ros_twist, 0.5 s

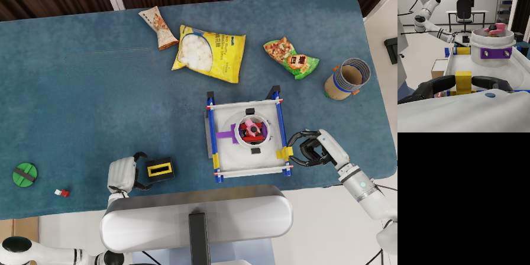R 323 -260 241, 1 99 -17, 100 -2 -1, 21, tips 2 101 117, -13 121 146, -18 69 92, -34 75 80, -50 77 69. L 336 139 61, 6 -64 -76, 100 10 0, 82, tips 2 80 135, 15 152 146, 21 69 88, 37 74 78, 53 78 69. Camera 199 -6 1119, 22 -3 -97, -11 -99 0

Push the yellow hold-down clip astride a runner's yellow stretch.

right_twist: {linear: {x: 0.001, y: 0.000, z: 0.000}, angular: {x: -0.01, y: -0.01, z: 0.00}}
right_gripper: {position: 0.020}
right_thumb: {thumb_x: 0.000, thumb_y: 0.000, thumb_z: 0.000}
right_index: {index_x: 0.000, index_y: 0.000, index_z: 0.000}
right_middle: {middle_x: 0.000, middle_y: 0.000, middle_z: 0.000}
right_ring: {ring_x: 0.000, ring_y: 0.000, ring_z: 0.000}
right_little: {little_x: 0.000, little_y: 0.000, little_z: 0.000}
left_twist: {linear: {x: 0.000, y: 0.000, z: 0.000}, angular: {x: 0.00, y: 0.00, z: 0.00}}
left_gripper: {position: 0.088}
left_thumb: {thumb_x: 0.000, thumb_y: 0.000, thumb_z: 0.000}
left_index: {index_x: 0.000, index_y: 0.000, index_z: 0.000}
left_middle: {middle_x: 0.000, middle_y: 0.000, middle_z: 0.000}
left_ring: {ring_x: 0.000, ring_y: 0.000, ring_z: 0.000}
left_little: {little_x: 0.000, little_y: 0.000, little_z: 0.000}
